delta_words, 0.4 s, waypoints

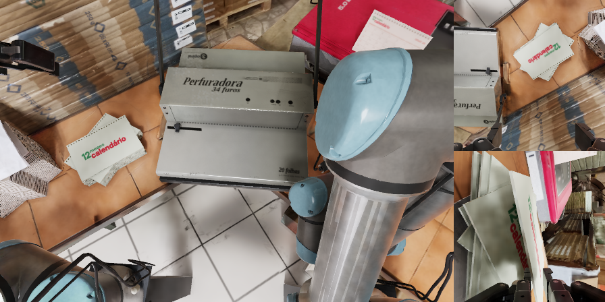R 394 689 249, 83 45 34, 41 -89 17, 18. L -351 347 323, 1 89 45, -100 -2 5, 87. Camera 768, -4 91 42, 100 4 0

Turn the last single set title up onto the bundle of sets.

R left 5 down 19 near 2 tipaway 0 open 1 L open 1
